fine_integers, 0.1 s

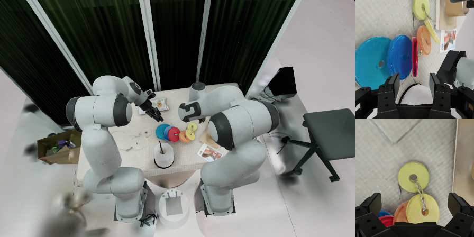R 413 -150 123, 0 0 -100, -58 -81 0, 85. L 415 73 141, -45 -59 -67, -40 -54 74, 40. Camera -199 -13 1188, 50 -3 -86, -6 -100 0
41297,-15019,12264,-29897,9559,77,8453,41456,7272,14105,22126,-7298,-3359,4047

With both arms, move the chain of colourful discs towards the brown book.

41432,-14942,12388,-29893,9572,82,8500,41584,7369,14327,22170,-7304,-3311,4048
